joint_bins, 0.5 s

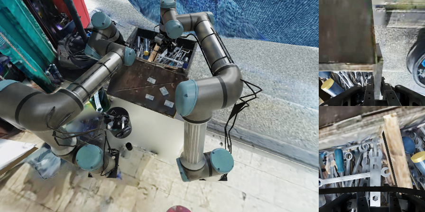R joints 102 -66 68 -93 -90 45, 624 -38 278, 0 0 -100, 54 84 0, 40. L joints 68 -85 100 -130 -89 -3, 624 210 300, 41 -13 -90, 32 95 1, 15. Camera -175 -9 1088, 47 0 -88, 2 -100 1

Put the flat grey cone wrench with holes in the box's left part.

128 128 127 129 128 128 0 128 128 128 128 128 128 0
